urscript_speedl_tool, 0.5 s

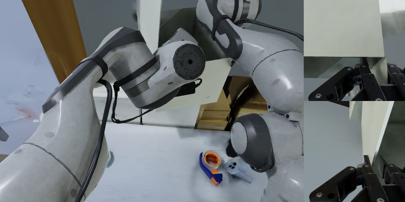R 250 506 826, -9 84 53, -98 3 -22, 17. L 34 492 556, -14 66 74, -97 4 -22, 23. Camera 996, 3 79 61, 100 -4 0

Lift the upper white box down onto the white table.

speedl(in_tool([0.014, 0.001, -0.009, 0.03, 0.00, 0.05]), a=5) # right
rq_move(254) # right
speedl(in_tool([0.001, 0.012, 0.000, 0.04, 0.00, 0.04]), a=5) # left
rq_move(255) # left
